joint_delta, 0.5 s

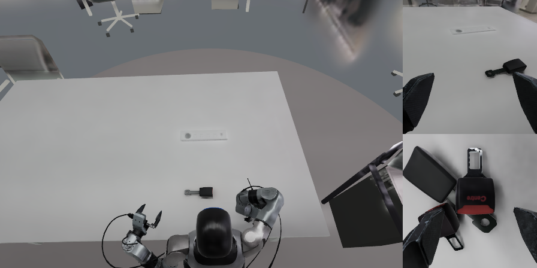R joints -88 -52 110 -22 -54 -65 58, 178 -209 56, 9 -44 -89, -87 40 -29, 74. L joints 16 19 74 -38 -20 47 -84, 166 281 187, 89 -38 -24, -38 -92 6, 82. Camera -91 28 1240, 53 2 -85, -1 -100 -3

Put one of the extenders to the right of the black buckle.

R546504499540410500449501
